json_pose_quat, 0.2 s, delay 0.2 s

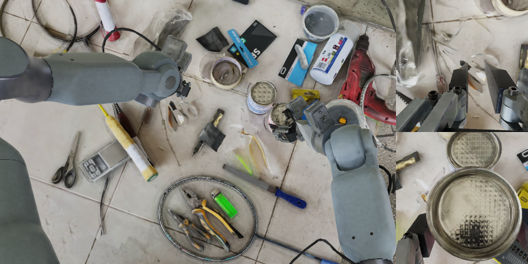R 546 -36 79, 31 48 -82, 84 -55 -1, 68. L 515 228 134, 27 -3 -96, -9 -100 1, 19. Camera 110 28 1452, 23 8 -97, 34 -94 0
{"right": {"position": [0.546, -0.036, 0.079], "rotation": [0.146, -0.841, -0.451, -0.261], "gripper": 0.068}, "left": {"position": [0.515, 0.228, 0.134], "rotation": [0.009, 0.989, -0.045, 0.139], "gripper": 0.019}}

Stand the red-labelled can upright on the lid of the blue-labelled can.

{"right": {"position": [0.553, -0.031, 0.125], "rotation": [0.150, -0.834, -0.455, -0.274], "gripper": 0.027}, "left": {"position": [0.515, 0.227, 0.134]}}
